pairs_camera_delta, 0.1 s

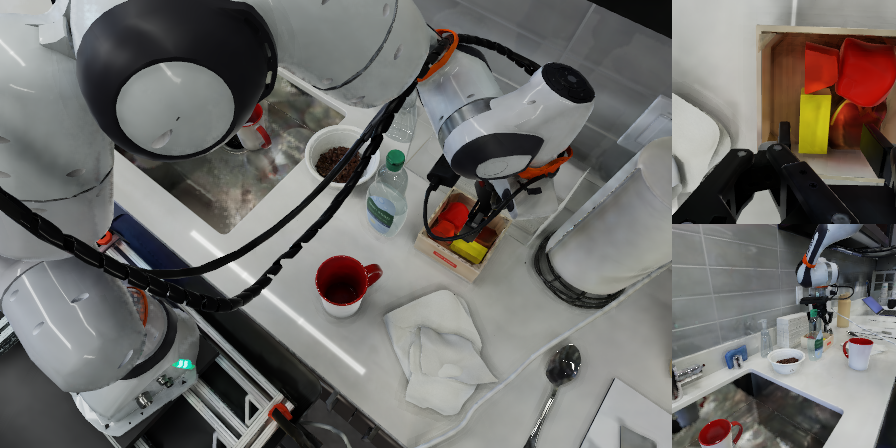R 250 3 812, -5 49 87, 58 -70 43, 54. Camera 822, 1 -45 -90

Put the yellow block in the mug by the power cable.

position x=+2 y=+2 z=+0 rotation rx=-0.5 ry=+0.0 rz=+0.2 grip=-1
